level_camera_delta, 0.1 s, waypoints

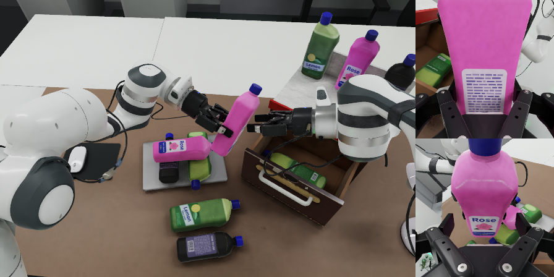R 114 611 513, -92 31 24, 37 49 79, 88. L 69 644 513, 82 23 -53, -36 -50 -79, 70. Camera 924, -1 80 60, 100 1 0

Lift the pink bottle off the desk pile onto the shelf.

R501499498500500500500 L500500499500500501480
